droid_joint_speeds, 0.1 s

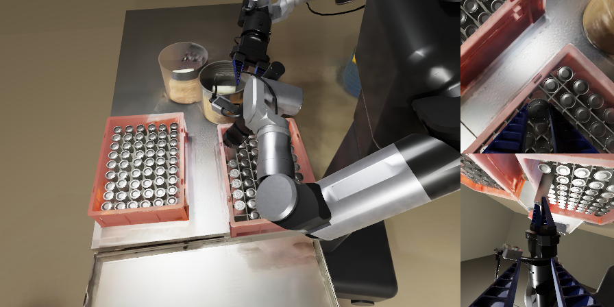R joints -14 -67 22 -87 -142 68 -32, 318 -186 278, 14 91 -40, -95 1 -31, 44. L joints -55 22 -64 -104 30 85 37, 347 -55 159, 37 -21 -90, -52 -85 -1, 29. Camera 296 468 860, 6 -57 -82, -99 -10 0

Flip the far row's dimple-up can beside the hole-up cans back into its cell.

[0.00, 0.00, 0.00, 0.00, 0.00, 0.00, 0.00, 0.56, 0.11, -0.04, -0.12, 0.22, -0.12, -0.24, 0.04, 1.00]
